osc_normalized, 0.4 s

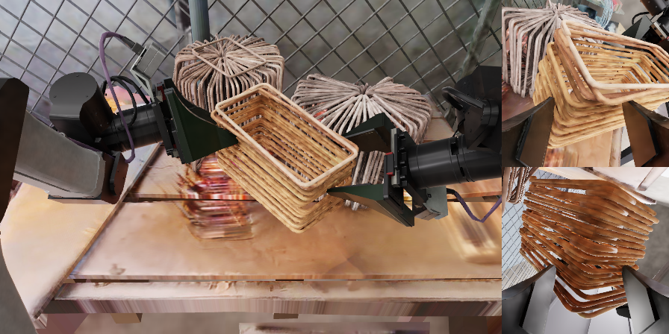R 297 -110 202, 32 77 -55, -93 15 -33, 74. L 370 57 212, 30 -95 9, -90 -25 35, 73. Camera -84 0 559, 73 3 -68, 2 -100 -2

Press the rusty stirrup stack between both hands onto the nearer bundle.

[-0.044, -0.016, 0.145, 0.037, 0.002, -0.018, -0.45, 0.000, -0.008, 0.151, -0.040, -0.001, -0.002, -0.54]
